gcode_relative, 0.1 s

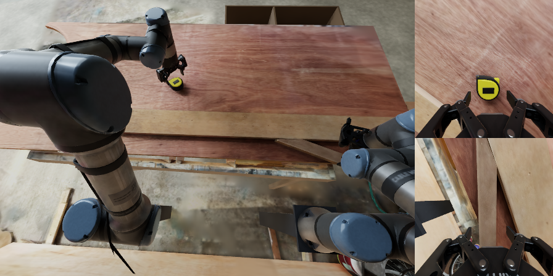R 283 -505 39, 0 0 -100, 94 -35 0, 88. L 636 226 55, 0 -1 -100, 67 -74 1, 88. Camera 50 14 765, 37 5 -93, 5 -100 -3

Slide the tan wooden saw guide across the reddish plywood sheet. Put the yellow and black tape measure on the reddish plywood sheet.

T1 G91 G1 X0.0 Y0.0 Z-5.6 A0.0 B0.0 C0.0 S71.6
T2 G91 G1 X0.0 Y-0.1 Z-5.7
